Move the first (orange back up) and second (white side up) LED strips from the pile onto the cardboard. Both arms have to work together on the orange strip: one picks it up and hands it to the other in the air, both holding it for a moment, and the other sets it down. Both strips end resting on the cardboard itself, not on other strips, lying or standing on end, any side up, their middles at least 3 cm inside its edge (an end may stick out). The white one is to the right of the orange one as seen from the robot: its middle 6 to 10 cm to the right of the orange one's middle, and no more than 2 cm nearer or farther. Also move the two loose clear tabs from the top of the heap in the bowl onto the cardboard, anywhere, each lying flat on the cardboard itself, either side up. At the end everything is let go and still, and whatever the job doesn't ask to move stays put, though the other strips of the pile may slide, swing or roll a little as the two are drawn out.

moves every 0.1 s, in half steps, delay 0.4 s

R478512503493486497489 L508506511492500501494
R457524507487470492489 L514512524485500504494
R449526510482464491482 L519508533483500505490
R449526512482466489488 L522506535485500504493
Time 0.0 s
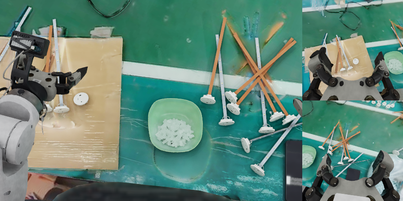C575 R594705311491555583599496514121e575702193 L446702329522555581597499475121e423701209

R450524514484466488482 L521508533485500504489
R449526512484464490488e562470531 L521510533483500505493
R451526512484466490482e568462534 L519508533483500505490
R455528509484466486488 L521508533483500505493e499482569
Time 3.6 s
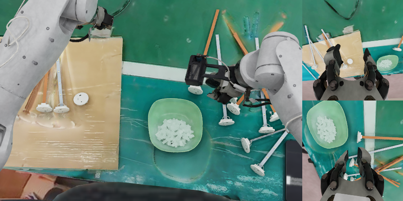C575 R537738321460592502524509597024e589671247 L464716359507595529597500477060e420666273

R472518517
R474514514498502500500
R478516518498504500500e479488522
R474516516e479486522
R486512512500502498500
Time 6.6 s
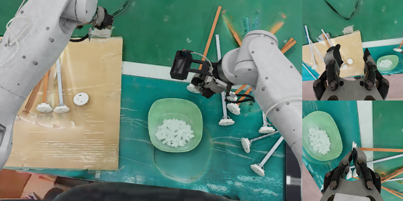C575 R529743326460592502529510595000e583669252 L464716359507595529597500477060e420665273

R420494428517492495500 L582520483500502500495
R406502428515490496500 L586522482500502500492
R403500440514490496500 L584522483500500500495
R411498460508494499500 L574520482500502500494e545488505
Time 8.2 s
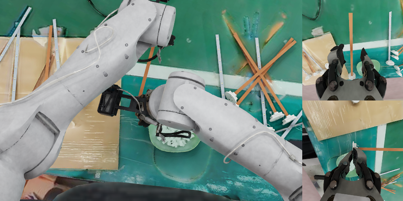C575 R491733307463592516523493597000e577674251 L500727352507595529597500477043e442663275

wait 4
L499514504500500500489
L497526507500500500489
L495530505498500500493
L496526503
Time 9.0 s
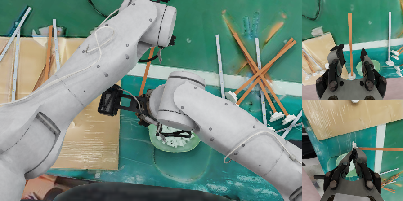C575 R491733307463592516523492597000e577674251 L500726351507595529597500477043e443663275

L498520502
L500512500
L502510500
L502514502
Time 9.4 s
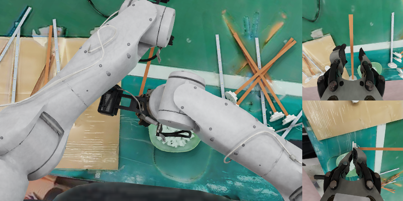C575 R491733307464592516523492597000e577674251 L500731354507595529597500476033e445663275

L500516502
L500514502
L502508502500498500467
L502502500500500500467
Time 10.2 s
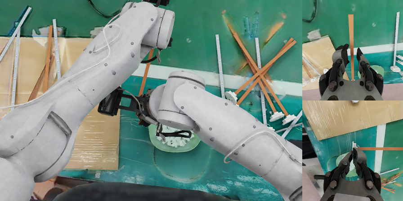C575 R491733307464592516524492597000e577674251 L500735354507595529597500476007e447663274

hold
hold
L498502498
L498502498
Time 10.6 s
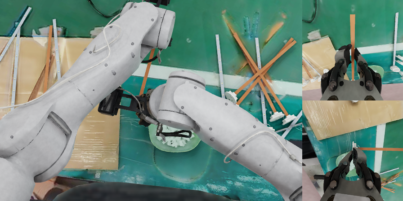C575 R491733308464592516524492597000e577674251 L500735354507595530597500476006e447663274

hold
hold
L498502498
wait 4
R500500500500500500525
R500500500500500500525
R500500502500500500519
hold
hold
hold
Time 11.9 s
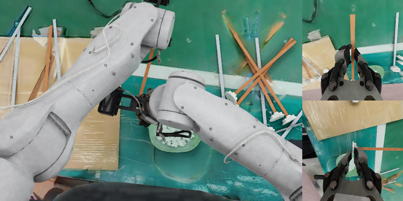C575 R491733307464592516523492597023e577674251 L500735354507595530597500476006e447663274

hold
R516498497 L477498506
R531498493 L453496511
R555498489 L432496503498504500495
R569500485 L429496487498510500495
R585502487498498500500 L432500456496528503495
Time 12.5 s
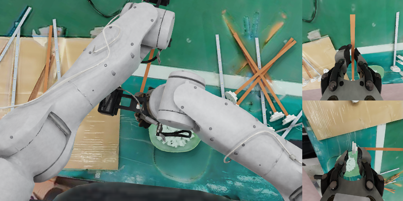C575 R491733307463592516523492597025e579674251 L499735354507595530597500476006e444664274

R593504489496494501500 L440504427495544505495
R601508496494490499500 L445508411495550505495
R601510500494488499500 L447508407495548505495
R600510506494488499500 L445508406493548505495
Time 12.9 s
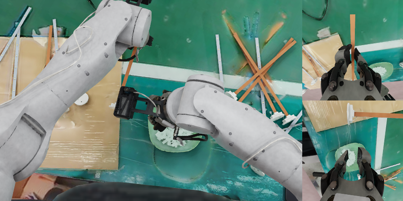C575 R503732305462591515521493597025e588673246 L485734352509596527594501466006e430667273

R596510507494488499500 L446508405493550505495e406484470
R597510509494488499500 L445508409495548505495e410474472
R599510509494488499500 L443508410495548507495
R590508508494490499500 L452518427497536505495
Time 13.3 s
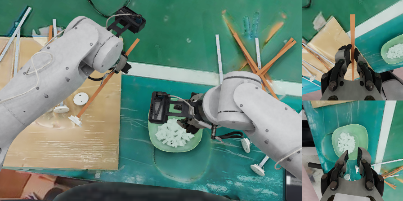C575 R521734303461592506511498599025e598669241 L475735333514597518576501435006e410670267

R578508508496490499500 L460532440496522503495
R558506507498494498500 L471536458498510500495
R560502507499494492500 L477536471e476488488
R539500506e506432523 L485528482e483486497
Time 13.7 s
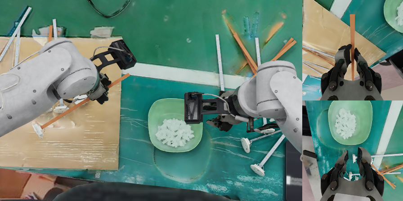C575 R539736304460592498500503600025e603663239 L465737316515598510552501414006e395667261

R531500505499498496500 L486520490
R517500503 L496506499
R507500503
hold
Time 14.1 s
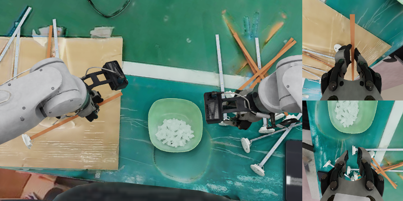C575 R547737304460592494496505600025e606653242 L460744309515598508548500412006e389666257

hold
hold
hold
R504516497 L500516500
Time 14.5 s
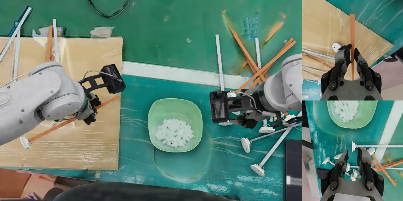C575 R549737305461592494496505600025e606649243 L460745308516598508548500412006e388666256

R505530495 L500530500
R505536491 L500534498
R503526493e495494507 L502526498
R501520496e494486511 L502520500
R504516501 L502516498
R502516502 L502514500
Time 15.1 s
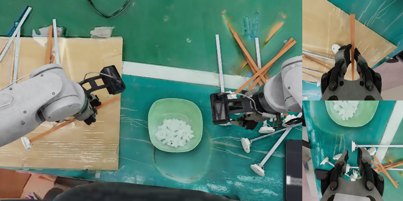C575 R550742304461592494495505600025e605650243 L459749309516598509548500412006e389667256

R500516500 L504514499
R500516498e494490511 L504514499
R500514498e492484513 L502512498
R502510502 L502510498
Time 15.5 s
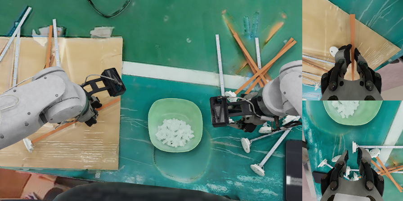C575 R550745304461592494495505600025e604649245 L459752309516598509548500412006e390668256

R502506502500500500475 L502506500500500500515
R500502502500502500475 L502502500500500500515
R500502500500502500487 L502500500500500500511
hold
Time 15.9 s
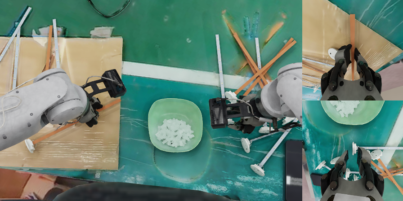C575 R550748303461592494495505600025e603648246 L459755309516598509548500412006e391669256

hold
hold
hold
hold
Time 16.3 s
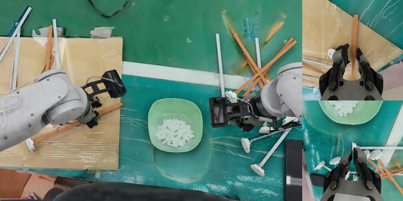C575 R550748304461592494496505600002e603648246 L459755309515598509548500412019e391669256

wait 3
R500482498 L500484500
R498464498 L500468500
R494438503 L499444506
R492420503 L497430509
R467424499502506500499e508444501 L488426516504498497500
R446438492502512500499e501448504 L479428524504494497500
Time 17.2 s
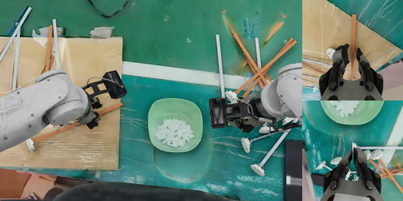C575 R550745303461592494496505600002e604646246 L460753308515599508548500412019e390668256

R411466478502518498499 L462440538509484493508
R388486473502524498499 L453450548512478488508
R374496461498524500499 L435462553512474488512
R379498463498524500499 L432464555514472488508
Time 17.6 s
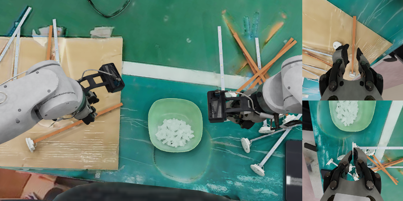C575 R544732302460592496502505600002e605639246 L457740309516598509550500413019e386663255

R374498461500524502499e461532533 L430466556515472490511
R370498462500526502499e453542536 L433466551513474490507
R368498458498526502499 L435468551512476488510
R366498459498526502499 L434468555512474488507
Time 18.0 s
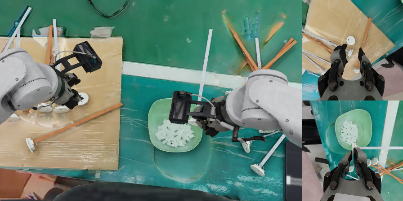C575 R522730298462592506524504597002e601638250 L447731320522595521564502423033e379658251

R368498458498524502499 L430466556512472488511
R372500458498524500499 L430464556512472488507
R372500460498524500499e396554531 L435470549511476490508
R368498460498526502499e386558522 L448474541511480492505
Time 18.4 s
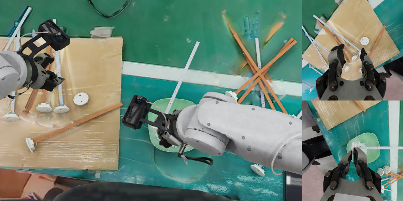C575 R498730292464592515545503589002e589645257 L434724330525591534577503436045e373653246

R364498459499526504499 L460480531507486493506
R364500457498526502499 L469484523505490495500
R368500458498526500499 L478488518504492497500
R370500460498526500499 L486492512504494497500
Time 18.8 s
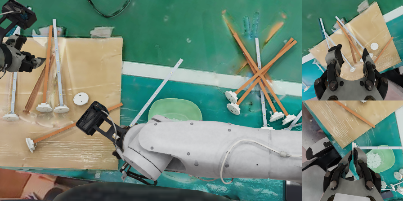C575 R474730286468592523563503577002e569652264 L423718340525586545587501450055e371650243

R398514468500518502499e392540469 L491494507
R421528474500512502499e422564454 L494496503
R454540481496508501499 L496496503
R469544481492504501499e469536470 L496496503
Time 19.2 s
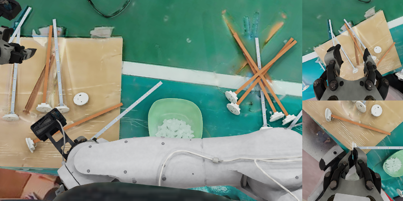C575 R450730280474592529578503562002e547661263 L418716344524584548589500454059e370649242

R483534495 L498498502
R491524497 L498498500
R493512497
R496504499 L498496502
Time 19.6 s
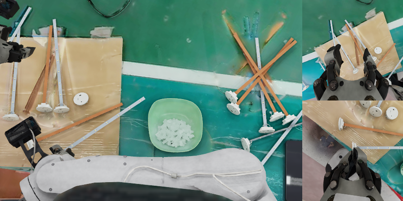C575 R439737277475592530582504558002e534670256 L418716344524584549589500455059e370649242

L498496502
L498496502
L498496502
L498496502
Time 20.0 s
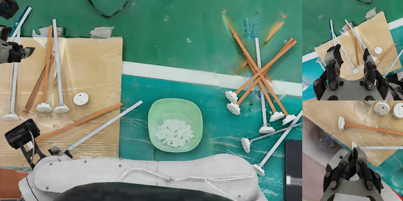C575 R438740277475592530582504557002e532672255 L418716344524584549589500455059e370649242

L498496502
L498496502
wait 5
R502510500
R502520502500502500499
R504524501
R504518501
R504516499e503524483
R504516499e503526481
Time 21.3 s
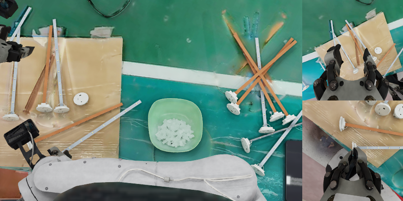C575 R438742277475592530582504558002e531673254 L418716344524584549589500455059e370649242

R503520493
R502514498
R502508502500502500524
R500506502500502500524
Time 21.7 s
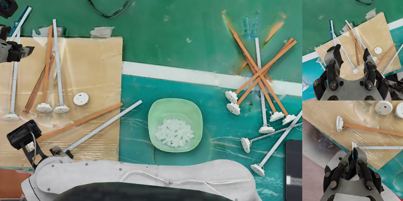C575 R438745277475592531582503557002e531675252 L418716344524584549589500455059e370649242

R500504500500502500517e500514490
Re500512490
R499502496
hold
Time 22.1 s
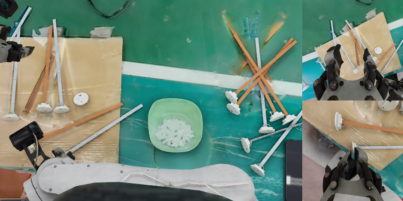C575 R438747277475592530582504557022e531678250 L418716344524584549589500455059e370649242

hold
hold
hold
R504478499
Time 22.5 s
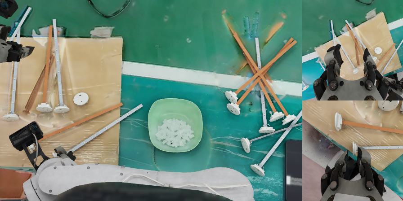C575 R438747277475592530582504556024e532678250 L418716344524584549589500455059e370649242

R506456501
R518450509502488498500
R532462513501476494500e536484525
R558482523500466490500e557488525
R573498525498458488500
R584506533498456486500
R586506533500456486500
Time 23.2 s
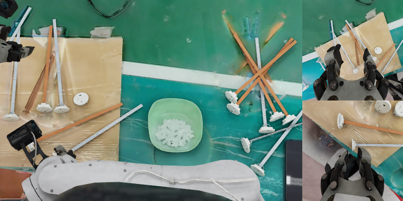C575 R442739277475593528577502564024e536675254 L418716344524584549589500455059e370649242

R586504531499456484500
R586504529499454484500
R584504533500454486500
R584506531500456486500
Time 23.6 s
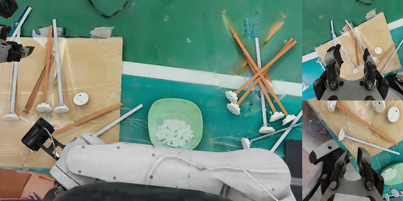C575 R456740281475595518552498585024e548671258 L418716344524584549589500455059e370649242

R584506531499456484505
R584506529497456484505
R584506531499456484500
R584506531500456486500e532458511
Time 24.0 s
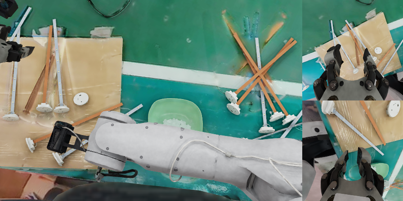C575 R472741286481598509519495598024e558665262 L418716344524584549589500455059e370649242

R584504529500456486500e528460510
R586504531499456484500
R571506527500462486500
R560508523498468490500
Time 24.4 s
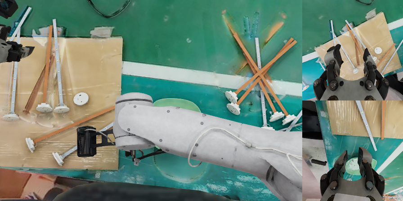C575 R487743291489599502484497599029e565659263 L418716344524584549589500455059e370649242

R550512518499482494500
R545516517
R532514509
R523514504e509484503
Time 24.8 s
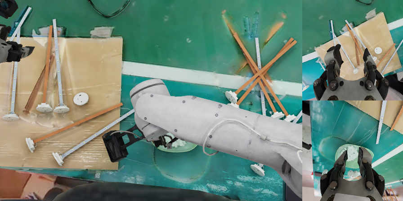C575 R502744295498600499455501590029e569654264 L418716344524584549589500455059e370649242

R510508500e501482504
R507500505
R498498502
hold
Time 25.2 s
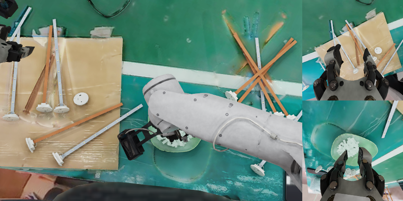C575 R508747297499600498454501589029e572653264 L418716344524584549589500455059e370649242

hold
R499502496
R503506493498500500500
R505508491
R506510489496500501500
R506512487e495484505
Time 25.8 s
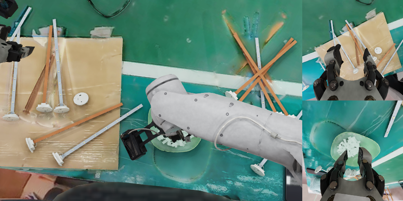C575 R509747298500600499454501589029e572652264 L418716344524584549589500455059e370649242

R504512487498500498500e491480507
R506508497
R500510500
R500510500
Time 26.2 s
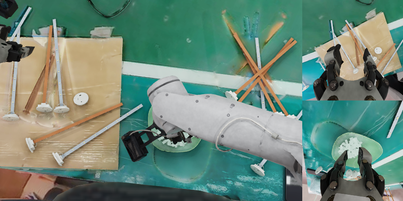C575 R510750296499600496455503589029e572652264 L418716344524584549589500455059e370649242

R499510496
R498508498e491488506
R498508498e489484506
R500504502
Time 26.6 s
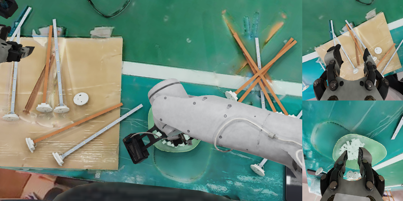C575 R511751295501600497454503589029e571650265 L418716344524584549589500455059e370649242

R500506502
R500506500
R500508498
R500508498e491490506
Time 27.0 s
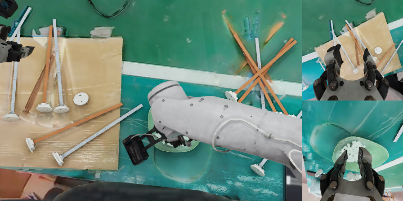C575 R510753295501600496454504589029e570649265 L418716344524584549589500455059e370649242

R500508498e489486506
R500500500
R500500500
hold
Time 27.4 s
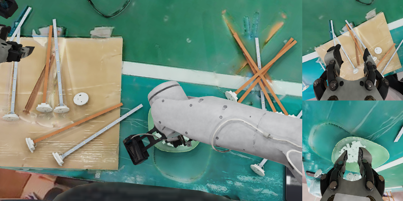C575 R510754296500600497454503589029e569649265 L418716344524584549589500455059e370649242

hold
hold
hold
R500500498500500500495
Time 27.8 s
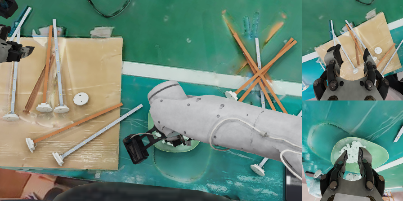C575 R510754296500600497454503589029e568648266 L418716344524584549589500455059e370649242

R500500498498500500495
R500500500498500502495
R500500500500500502495
R500500500502500500495
R500500500500500500495
R500500500500500500495
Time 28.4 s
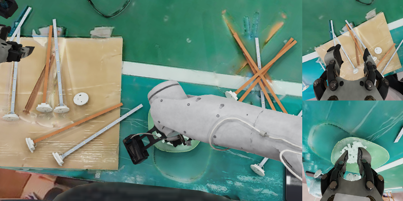C575 R510754296500600496454504589023e568648266 L418716344524584549589500455059e370649242

R500500502500500500495
R500500500500500500495
R498500500500500500495
R498500500500500500495
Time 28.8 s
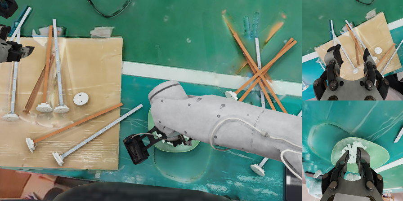C575 R510754296500600496454503589017e568648266 L418716344524584549589500455059e370649242

R498500500500500500495
R500500500500502500495
R500500498500500500495
R500500500500500500508
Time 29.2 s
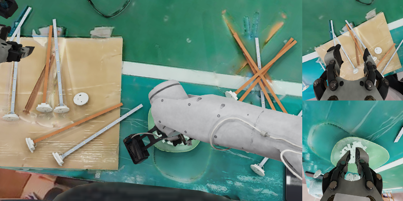C575 R510754296500600496454503589012e568648266 L418716344524584549589500455059e370649242

hold
R494462499
R485424496
R459436496504508501500
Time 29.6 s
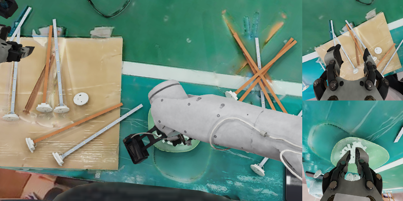C575 R510754296500600496454504589012e568646266 L418716344524584549589500455059e370649242

R440472489505516503500
R436492480503514504500
R434496480500514502500
R430500479500516502500
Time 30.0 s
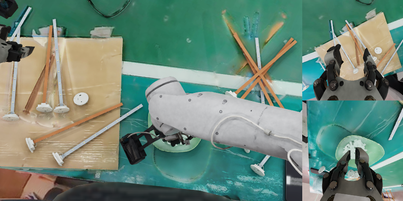C575 R507745295500600496458503590012e567643267 L418716344524584549589500455059e370649242

R426502479503516504500
R426504477502514502500
R426502477500514502500e453532495
R423502476501516504500e452536493
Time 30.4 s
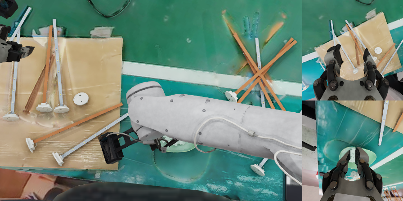C575 R494744291498600498469502595012e560644268 L418716344524584549589500455059e370649242

R429512477501518504500
R442520479500514502500
R453520483500510502500
R472512488500506502500
